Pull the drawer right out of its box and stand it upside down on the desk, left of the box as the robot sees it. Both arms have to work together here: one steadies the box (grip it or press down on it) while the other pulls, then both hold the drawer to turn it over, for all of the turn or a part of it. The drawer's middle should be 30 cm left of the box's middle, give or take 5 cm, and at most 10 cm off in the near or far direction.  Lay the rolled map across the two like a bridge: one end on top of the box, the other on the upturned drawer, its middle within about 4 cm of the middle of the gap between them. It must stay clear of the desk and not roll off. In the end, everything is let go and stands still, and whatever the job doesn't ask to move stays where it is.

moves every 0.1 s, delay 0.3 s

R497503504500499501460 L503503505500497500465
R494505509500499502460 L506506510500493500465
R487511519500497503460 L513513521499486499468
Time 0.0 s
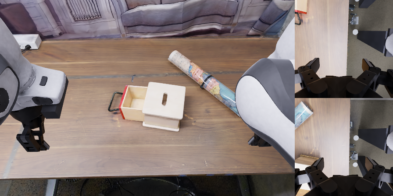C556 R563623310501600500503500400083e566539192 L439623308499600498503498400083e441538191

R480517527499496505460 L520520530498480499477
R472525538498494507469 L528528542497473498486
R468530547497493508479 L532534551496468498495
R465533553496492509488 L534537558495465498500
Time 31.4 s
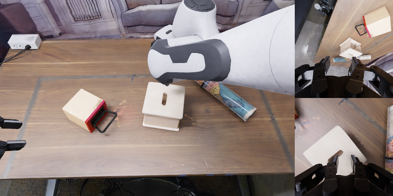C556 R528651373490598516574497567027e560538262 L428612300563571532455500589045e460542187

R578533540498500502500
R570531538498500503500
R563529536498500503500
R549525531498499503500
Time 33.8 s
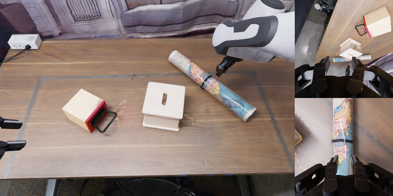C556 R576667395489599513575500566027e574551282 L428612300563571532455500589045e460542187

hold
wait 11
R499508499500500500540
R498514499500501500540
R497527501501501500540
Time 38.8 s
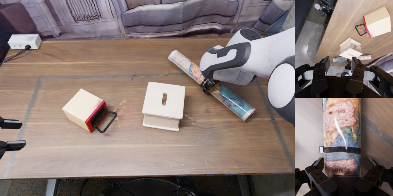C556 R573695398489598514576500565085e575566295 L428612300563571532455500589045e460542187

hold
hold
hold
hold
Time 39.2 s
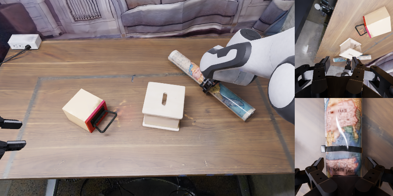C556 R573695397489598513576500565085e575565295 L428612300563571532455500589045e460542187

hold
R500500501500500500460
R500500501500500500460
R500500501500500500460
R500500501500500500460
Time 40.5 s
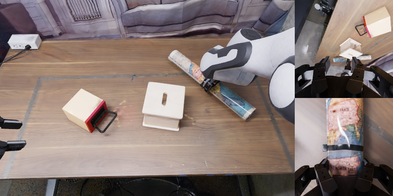C556 R573695397489598513576500565056e575564295 L428612300563571532455500589045e460542187

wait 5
R500492501
R500484501
R500464501
R500445501
R498422498
R497406495499499500490
R482403488498495500490
R467407481498490499490
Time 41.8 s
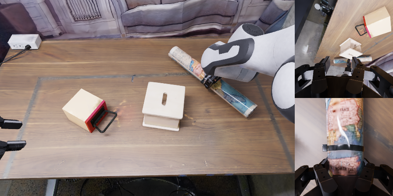C556 R573685399489598514576499565056e575560291 L428612300563571532455500589045e460542187

R445429472498484499490
R428449465498479499490
R418473459498475498490
R414488458498473498490
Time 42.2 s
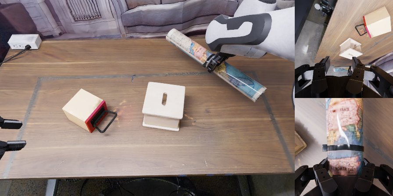C556 R563656397488598514570499572056e571549280 L428612300563571532455500589045e460542187

R413496458498472498490
R415498459498472498490
R417497461498472497490
R418496462499472497490
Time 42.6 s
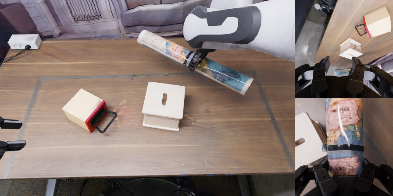C556 R536651386486599509550499587056e565543273 L428612300563571532455500589045e460542187

R418495463499472498490
R418495464499472498490
R427498467499474498490
R436502472499476498490
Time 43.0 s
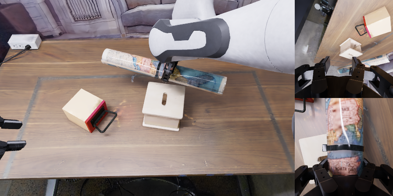C556 R512652376485599505528499596056e560542271 L428612300563571532455500589045e460542187

R453513480499481497490
R466525487498485497490
R481533495498490498490
R489536501498494499490
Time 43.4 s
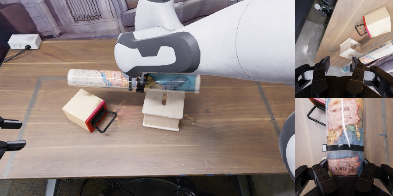C556 R490651366487599503505498600056e555543271 L428612300563571532455500589045e460542187

R494532506499497500490
R495527508
R495520509
R495516509
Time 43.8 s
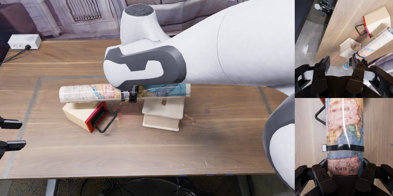C556 R487662362490599499497501600056e553545275 L428612300563571532455500589045e460542187

R495511508
R495509508
R495507507
R495507507
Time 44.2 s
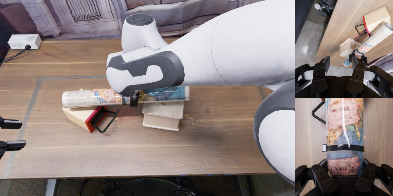C556 R487666363489599499497501600056e553547277 L428612300563571532455500589045e460542187

R495505507
R495504507
R495503507
R495503507
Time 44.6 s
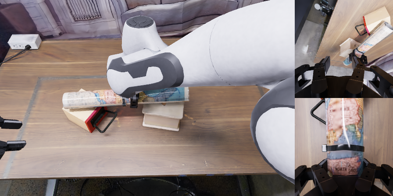C556 R487667363489599499497501600056e553548278 L428612300563571532455500589045e460542187

R496503507
R496502506
R497502505
R498501503
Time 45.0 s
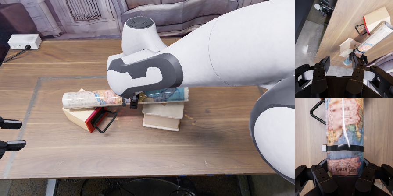C556 R486668363489599499496500600056e552548278 L428612300563571532455500589045e460542187

R499500502
hold
hold
hold
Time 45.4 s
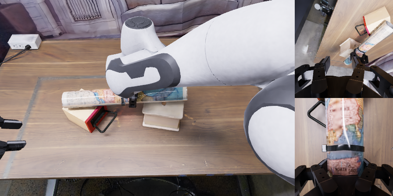C556 R485668365489599500497500600055e552549279 L428612300563571532455500589045e460542187

hold
R501500499500500499529
R501500499500500499529
R500500499500500499529
R500500499500500499522
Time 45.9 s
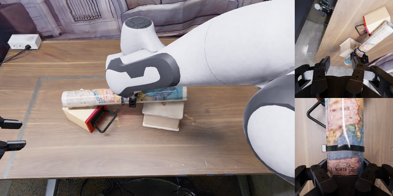C556 R486668365489599500497500600059e552549279 L428612300563571532455500589045e460542187

R501500498500500499513
R501500499500500500505
hold
hold
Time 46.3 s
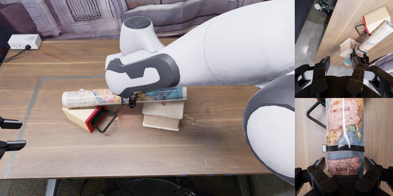C556 R485668365490599500497499600084e551549279 L428612300563571532455500589045e460542187

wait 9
R501491498
R502482498
R505462498
R507444497
R523429490
R537420483
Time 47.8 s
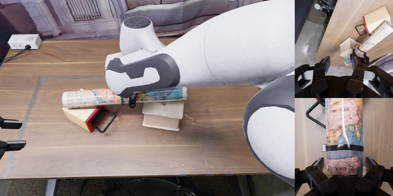C556 R486664365489599501497498600084e552547276 L428612300563571532455500589045e460542187

R558429473
R574442463
R584456455
R587463450
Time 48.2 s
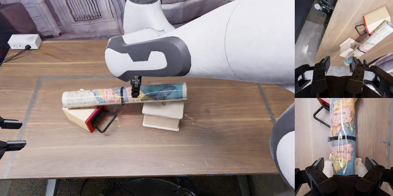C556 R493646365489599501498498600084e555541267 L428612300563571532455500589045e460542187

R580468452
R571471455
R555476462
R543480467
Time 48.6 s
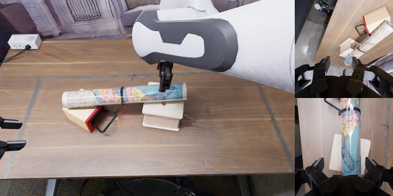C556 R518633357489599501498499600084e558533249 L428612300563571532455500589045e460542187

R529486474
R519491479
R510495485
R504498489
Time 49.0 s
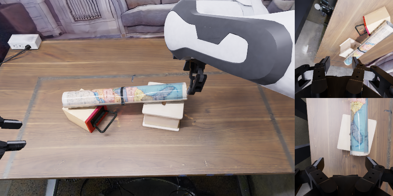C556 R534627350490600502498498600084e559531236 L428612300563571532455500589045e460542187

R501499491
R500499492
R500498493
R500498493
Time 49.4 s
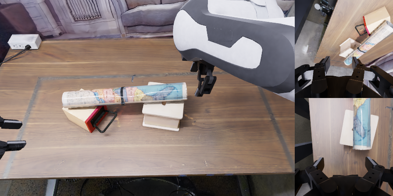C556 R536626348491600502498498600084e559531232 L428612300563571532455500589045e460542187

R501498494
R501498496
R501499497
hold
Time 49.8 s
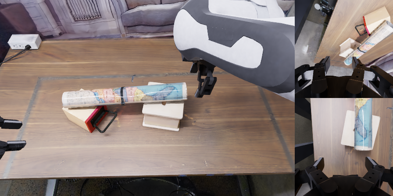C556 R536626347489599500497499600084e559531232 L428612300563571532455500589045e460542187

hold
hold
hold
hold
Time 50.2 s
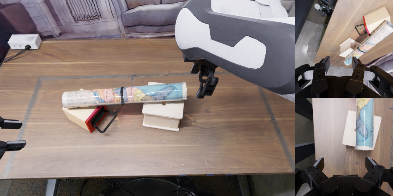C556 R536625346489599500497499600084e559531231 L428612300563571532455500589045e460542187

hold
hold
hold
hold
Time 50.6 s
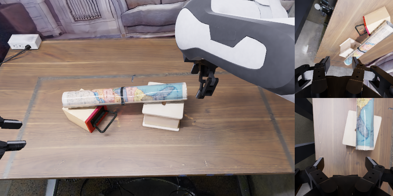C556 R536625346489599500497499600084e559531231 L428612300563571532455500589045e460542187

hold
hold
hold
hold
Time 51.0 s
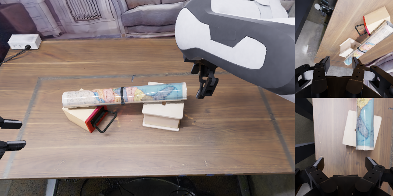C556 R536625346489599500497499600084e559531231 L428612300563571532455500589045e460542187

hold
hold
hold
hold
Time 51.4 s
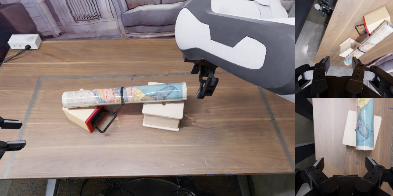C556 R536625346489599500497499600084e559531231 L428612300563571532455500589045e460542187

done
